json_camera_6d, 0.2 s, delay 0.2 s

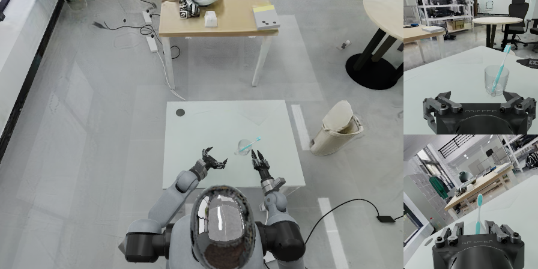R 297 93 1329, -20 -79 58, 85 15 51, 41. L 103 98 1317, 58 -41 70, 77 57 -29, 102. Camera 1322, 1 -49 -87
{"right": {"position": [0.297, 0.093, 1.329], "rotation": [0.491, -0.594, -0.637, 0.847, 0.154, 0.509], "gripper": 0.041}, "left": {"position": [0.103, 0.098, 1.317], "rotation": [0.282, -0.708, -0.648, 0.766, 0.573, -0.292], "gripper": 0.102}}

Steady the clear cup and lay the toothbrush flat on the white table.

{"right": {"position": [0.301, 0.089, 1.339], "rotation": [0.573, -0.560, -0.598, 0.794, 0.202, 0.573], "gripper": 0.040}, "left": {"position": [0.155, 0.091, 1.338], "rotation": [0.370, -0.674, -0.640, 0.632, 0.687, -0.358], "gripper": 0.102}}
